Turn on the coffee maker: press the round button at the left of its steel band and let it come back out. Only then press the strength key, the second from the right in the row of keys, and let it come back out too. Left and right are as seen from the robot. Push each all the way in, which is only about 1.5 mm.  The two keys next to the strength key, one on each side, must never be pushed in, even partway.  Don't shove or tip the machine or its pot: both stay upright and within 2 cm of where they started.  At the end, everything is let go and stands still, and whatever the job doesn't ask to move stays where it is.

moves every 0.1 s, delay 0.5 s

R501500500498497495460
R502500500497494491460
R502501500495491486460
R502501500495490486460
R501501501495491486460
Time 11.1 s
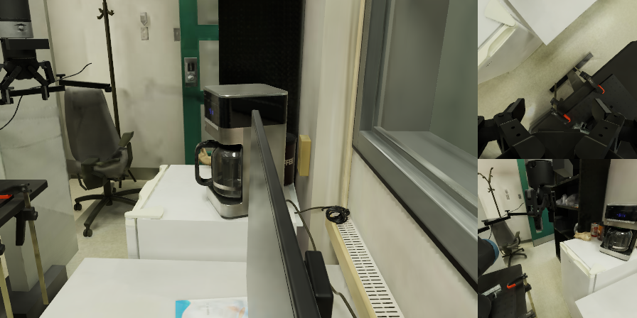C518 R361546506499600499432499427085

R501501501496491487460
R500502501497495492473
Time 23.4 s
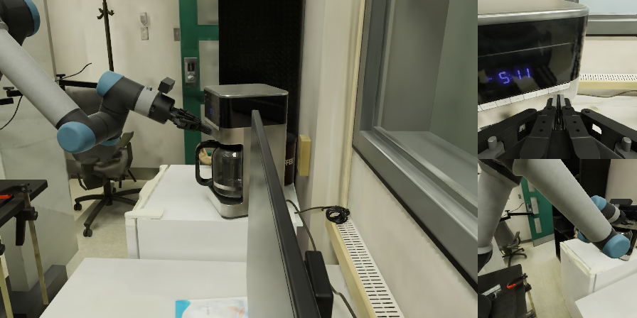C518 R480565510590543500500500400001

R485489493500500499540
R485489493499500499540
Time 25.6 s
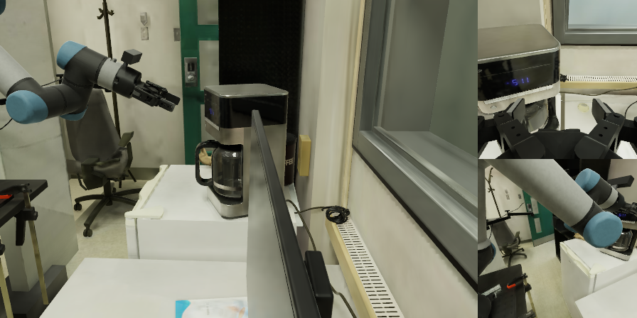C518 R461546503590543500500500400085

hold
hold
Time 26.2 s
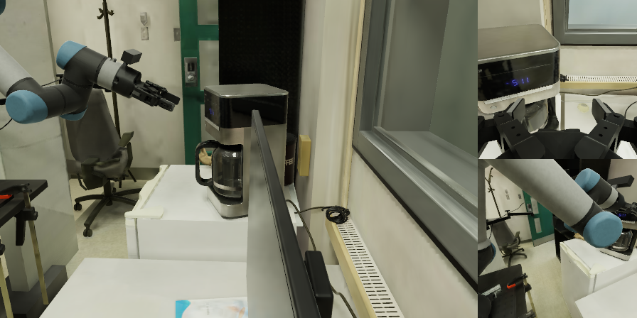C518 R461546503590543500500500400085

done
